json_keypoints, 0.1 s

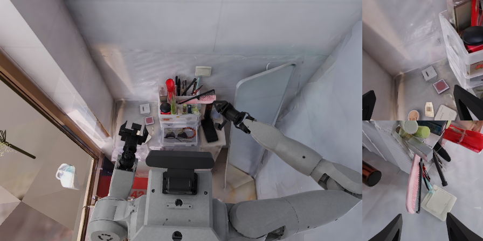R 577 -166 327, 69 63 -37, -1 52 85, 49. L 450 243 312, 95 0 -32, -10 -94 -31, 89. Camera -30 -15 1413, 42 3 -91, 5 -100 -1
{"right": {"points": [494.7, -240.6, 371.6, 577.2, -183.6, 297.1, 576.7, -147.6, 356.5]}, "left": {"points": [336.5, 242.7, 350.8, 444.4, 191.5, 295.0, 455.8, 294.4, 329.1]}}

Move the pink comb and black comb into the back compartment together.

{"right": {"points": [510.5, -242.5, 354.1, 592.1, -181.5, 281.7, 591.9, -148.2, 343.4]}, "left": {"points": [336.5, 242.7, 348.1, 444.4, 191.5, 292.4, 455.8, 294.4, 326.5]}}
